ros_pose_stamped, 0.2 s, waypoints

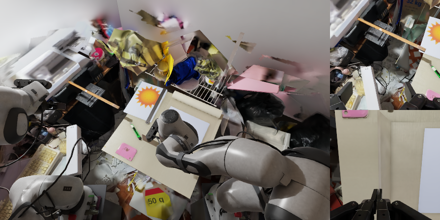R 232 -83 171, 1 -1 -100, 88 -47 1, 4. L 349 443 400, 48 1 -88, -2 -100 -2, 88. Camera -112 -42 1116, 53 -3 -85, -2 -100 2
right_pose: {position: {x: 0.2318, y: -0.0833, z: 0.1715}, orientation: {x: 0.858, y: 0.513, z: 0.000, w: 0.005}}
right_gripper: {position: 0.0036}
left_pose: {position: {x: 0.3494, y: 0.4434, z: 0.4000}, orientation: {x: -0.969, y: 0.010, z: -0.248, w: 0.006}}
left_gripper: {position: 0.0882}

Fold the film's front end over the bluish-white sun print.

right_pose: {position: {x: 0.2771, y: -0.1195, z: 0.2195}, orientation: {x: 0.852, y: 0.513, z: -0.064, w: -0.088}}
right_gripper: {position: 0.0000}
left_pose: {position: {x: 0.3494, y: 0.4433, z: 0.4000}, orientation: {x: -0.969, y: 0.010, z: -0.248, w: 0.006}}
left_gripper: {position: 0.0884}
